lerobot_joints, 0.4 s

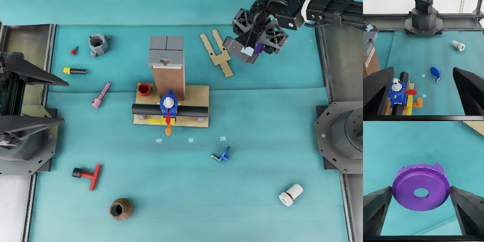R joints -44 14 19 -8 57 -92, 278 -208 52, 9 -8 -99, 60 80 -1, 57. L joints 1 -65 53 -5 20 5, -2 214 349, -2 -99 -17, -100 2 0, 59. Camera -158 -3 784, 26 2 -96, 0 -100 -2
{"right_j1.pos": -43.9, "right_j2.pos": 14.1, "right_j3.pos": 19.0, "right_j4.pos": -7.8, "right_j5.pos": 57.5, "right_j6.pos": -91.9, "right_grip.pos": 85, "left_j1.pos": 0.9, "left_j2.pos": -65.1, "left_j3.pos": 53.0, "left_j4.pos": -5.5, "left_j5.pos": 20.3, "left_j6.pos": 4.6, "left_grip.pos": 88}

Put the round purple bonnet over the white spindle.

{"right_j1.pos": -24.7, "right_j2.pos": 4.6, "right_j3.pos": 20.8, "right_j4.pos": -7.5, "right_j5.pos": 62.3, "right_j6.pos": -107.8, "right_grip.pos": 23, "left_j1.pos": 0.9, "left_j2.pos": -65.1, "left_j3.pos": 53.0, "left_j4.pos": -5.5, "left_j5.pos": 20.3, "left_j6.pos": 4.6, "left_grip.pos": 89}
